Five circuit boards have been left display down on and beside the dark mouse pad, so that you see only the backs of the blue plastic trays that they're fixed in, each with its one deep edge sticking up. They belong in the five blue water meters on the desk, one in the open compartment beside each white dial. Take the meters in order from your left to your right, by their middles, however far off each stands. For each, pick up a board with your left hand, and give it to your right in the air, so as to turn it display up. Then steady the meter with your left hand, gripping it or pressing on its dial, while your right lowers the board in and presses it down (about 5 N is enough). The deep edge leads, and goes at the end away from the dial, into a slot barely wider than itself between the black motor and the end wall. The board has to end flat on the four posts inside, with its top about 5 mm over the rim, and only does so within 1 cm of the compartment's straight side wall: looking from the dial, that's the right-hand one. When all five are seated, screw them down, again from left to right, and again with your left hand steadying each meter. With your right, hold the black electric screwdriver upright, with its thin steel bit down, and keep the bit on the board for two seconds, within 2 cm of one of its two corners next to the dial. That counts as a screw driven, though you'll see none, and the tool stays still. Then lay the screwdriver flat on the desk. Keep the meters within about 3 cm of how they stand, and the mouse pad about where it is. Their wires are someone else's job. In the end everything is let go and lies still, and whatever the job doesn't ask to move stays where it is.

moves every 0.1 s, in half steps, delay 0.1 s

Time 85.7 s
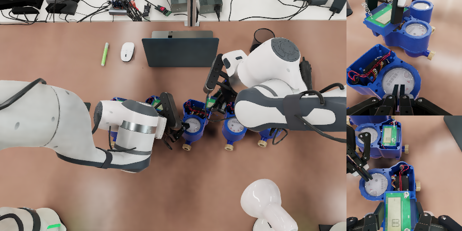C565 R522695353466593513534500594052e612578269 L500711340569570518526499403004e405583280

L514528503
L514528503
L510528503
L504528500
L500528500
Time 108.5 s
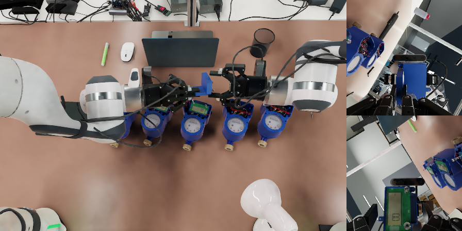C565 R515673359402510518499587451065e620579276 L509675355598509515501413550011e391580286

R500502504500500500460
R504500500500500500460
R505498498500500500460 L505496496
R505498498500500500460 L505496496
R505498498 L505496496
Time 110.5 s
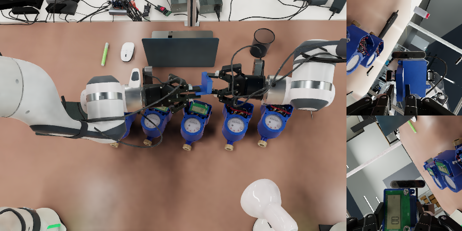C565 R516674361402509519499587450052e620580278 L511674353599508514500413550032e391580286

R496498491 L485508515
R494498490 L481508519
R494498490 L481508519
R494498490 L485506515
R497498494 L489504508
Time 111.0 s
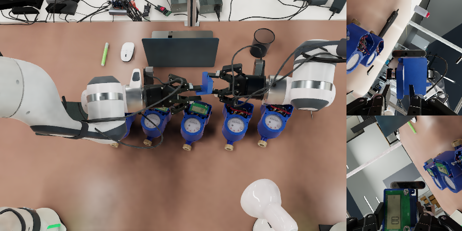C565 R515674360402509519499587450052e620580278 L509675354599509515500413550032e391580286

R499498497 L495502502
hold
R504498500 L491500495
R507496499 L485498494
R514496499 L462494491
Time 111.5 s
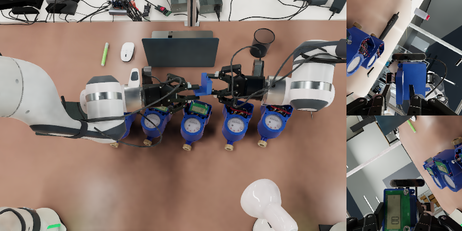C565 R515674360402509518499587450052e620580277 L508676355598510516501414550032e391580286

R520496497 L440488489
R524500497505500496490 L444488486506502501500
R529502497508500493490 L456488481511506501500
R538508497524498481490 L491498475533512511500
R545516496539494469490 L522508471552516518500
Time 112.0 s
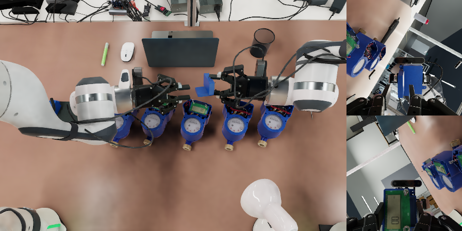C565 R518674359403513519503589454052e620578275 L501676355598511518502412547032e388578283

R557522494555488455490 L550524470571522528500
R565524493565484446490 L570534467583526535500
R570524492570476440490 L587538469590532539500
R572526488573472439490 L594544472595536539500
R570526487571464438490 L597552479595540539493
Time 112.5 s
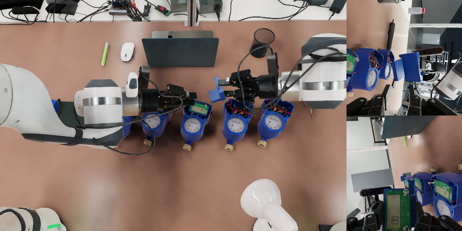C565 R530680359410539518539592494052e621575267 L508679349596524515524403496032e391579281

R567530485569460437490 L597560483593542538493
R565532484567452438490 L598564486593546538484
R562532485564448439490 L597566488591548537491
R562532485558442440490 L599564489591550537482
R562534485554440440490 L598564490591552534490
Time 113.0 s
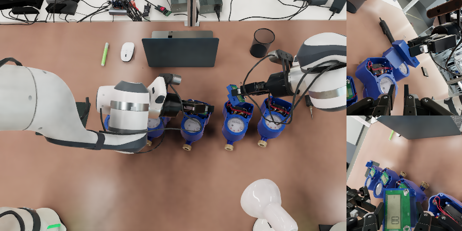C565 R543686357428567517566560546052e622573258 L523686344591540509536432436016e400583283

R562534485550436440490 L597564492589556533488
R563534483547432441490 L596566494589558533500
R560534484540428444490 L590576497582556529500
R560534484535428446490 L585586497575554526500
R552530487526438455490 L569592502555542520500
